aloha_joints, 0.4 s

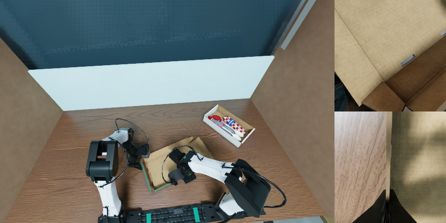R joints 43 90 46 -46 1 -68, 179 -94 29, 3 -1 -100, 94 34 2, 2. L joints -5 119 74 -65 28 103, 282 150 27, -32 -44 -84, -94 26 22, 90. Camera -45 9 872, 65 -4 -76, -8 -100 -2
[-0.087, 2.075, 1.291, -1.134, 0.496, 1.794, 0.97, 0.745, 1.563, 0.796, -0.796, 0.024, -1.179, 0.03]

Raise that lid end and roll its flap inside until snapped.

[-0.140, 1.910, 1.107, -1.037, 0.501, 1.785, 0.86, 0.752, 1.561, 0.815, -0.799, 0.031, -1.182, 0.00]
